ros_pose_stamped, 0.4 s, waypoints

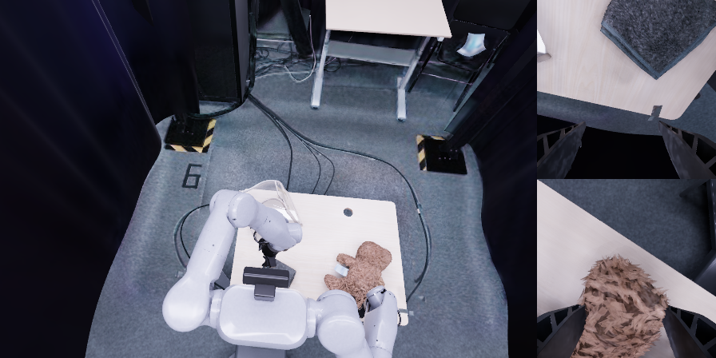R 122 -439 53, 3 -5 -100, -53 85 -6, 54. L 267 37 175, -12 37 -92, -96 -29 1, 64. Camera -107 -4 1539, 48 2 -87, 9 -100 2
right_pose: {position: {x: 0.1220, y: -0.4386, z: 0.0530}, orientation: {x: -0.275, y: 0.961, z: -0.030, w: 0.007}}
right_gripper: {position: 0.0536}
left_pose: {position: {x: 0.2673, y: 0.0368, z: 0.1755}, orientation: {x: -0.786, y: 0.586, z: 0.159, w: 0.115}}
left_gripper: {position: 0.0640}

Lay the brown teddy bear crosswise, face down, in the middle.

right_pose: {position: {x: 0.0843, y: -0.3638, z: 0.0501}, orientation: {x: -0.306, y: 0.952, z: -0.023, w: 0.006}}
right_gripper: {position: 0.0127}
left_pose: {position: {x: 0.2577, y: -0.0698, z: 0.1562}, orientation: {x: -0.674, y: 0.738, z: 0.040, w: -0.005}}
